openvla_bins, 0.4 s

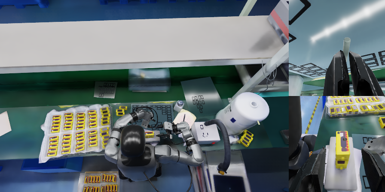R 84 232 1032, -93 23 29, -6 -86 51, 46. L 53 157 1234, 21 14 97, -87 -42 25, 7. Camera 1176, 0 -49 -87

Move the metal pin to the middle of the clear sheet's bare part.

128 128 128 128 128 128 148 129 130 130 129 127 129 63
